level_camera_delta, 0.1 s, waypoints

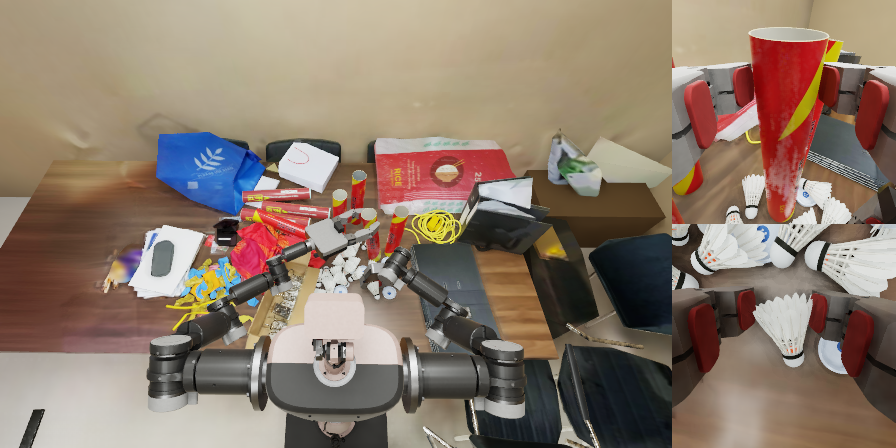R 155 1441 623, -15 97 16, 99 14 10, 51. L 138 1167 782, 86 12 50, 51 -11 -85, 58. Camera 1462, 0 84 55, 100 0 0

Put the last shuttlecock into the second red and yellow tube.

R503486499501502500499 L499500500500501501499
